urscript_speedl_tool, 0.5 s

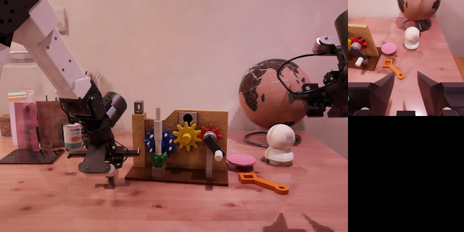R 277 136 579, 0 57 82, 100 0 0, 37. L -167 331 756, 1 86 50, 100 -1 -1, 16. Camera 350, 0 23 97, 100 0 0

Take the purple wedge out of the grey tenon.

speedl(in_tool([0.000, 0.000, 0.000, 0.00, 0.00, 0.00]), a=5) # right
rq_move(144) # right
speedl(in_tool([-0.002, 0.001, 0.007, -0.01, 0.01, 0.00]), a=5) # left
rq_move(169) # left
